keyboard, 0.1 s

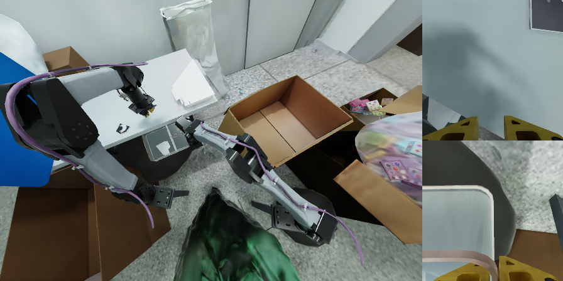R -146 652 264, -24 96 12, 40 21 -89, 2. L -358 491 381, -18 98 13, 52 -2 85, 13. Camera 559, -6 92 40, 100 6 0

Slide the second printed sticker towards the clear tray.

R> x2 L> a7 f2 w16 e7 x1
